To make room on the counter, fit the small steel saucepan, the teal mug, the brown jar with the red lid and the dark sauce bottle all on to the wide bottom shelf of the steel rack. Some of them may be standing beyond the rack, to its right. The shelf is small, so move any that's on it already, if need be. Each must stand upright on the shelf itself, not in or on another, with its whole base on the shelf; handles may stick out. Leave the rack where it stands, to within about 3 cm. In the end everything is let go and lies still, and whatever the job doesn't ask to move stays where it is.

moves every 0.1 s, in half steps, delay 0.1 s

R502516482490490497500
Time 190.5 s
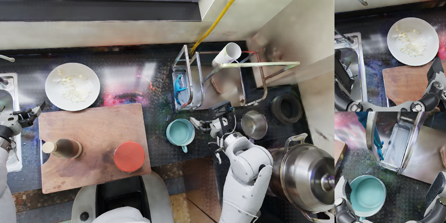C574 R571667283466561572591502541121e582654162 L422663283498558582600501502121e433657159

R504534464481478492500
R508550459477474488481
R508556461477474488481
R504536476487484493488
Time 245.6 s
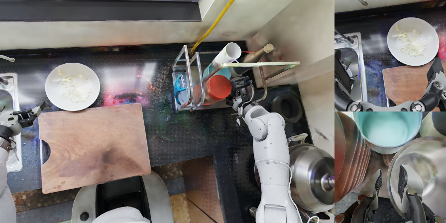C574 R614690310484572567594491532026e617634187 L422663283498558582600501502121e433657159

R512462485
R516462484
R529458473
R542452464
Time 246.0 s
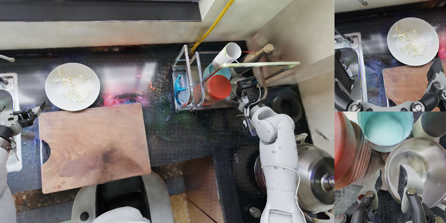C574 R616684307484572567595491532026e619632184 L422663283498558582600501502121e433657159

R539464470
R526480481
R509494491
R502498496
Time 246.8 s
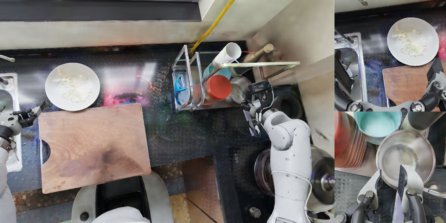C574 R622677303484572567594491532026e620630180 L422663283498558582600501502121e433657159

hold
hold
hold
hold
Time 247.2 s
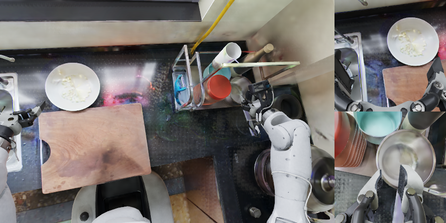C574 R622677302485572567594491531026e620630180 L422663283498558582600501502121e433657159

hold
hold
hold
hold
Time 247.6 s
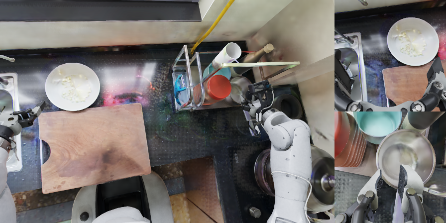C574 R622677302485572567595491531026e620630180 L422663283498558582600501502121e433657159

done
